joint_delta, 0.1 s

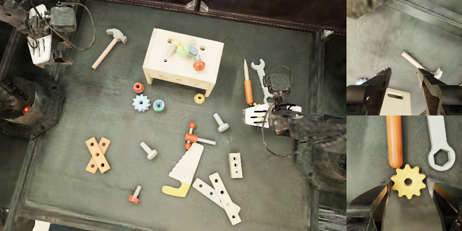R joints -7 -8 59 -38 36 102, 104 -239 16, 38 10 -92, 21 -98 -2, 54. L joints 61 -38 56 -14 58 47, 152 341 115, 11 -29 -95, 94 35 0, 42. Camera -104 -7 695, 21 4 -98, 17 -99 0

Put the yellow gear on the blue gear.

R498507504494496500501 L500500500500500500499
